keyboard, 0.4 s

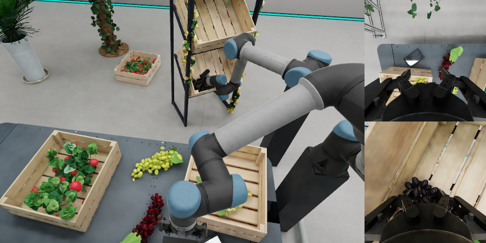R 119 1147 1462, -59 55 59, 63 -13 76, 67. L 4 779 211, 0 100 0, -99 0 13, 85. Camera 1123, 0 74 67, 100 0 0

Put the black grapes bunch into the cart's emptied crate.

R> d13 r19 w4 q1 l1 x39 L> x1
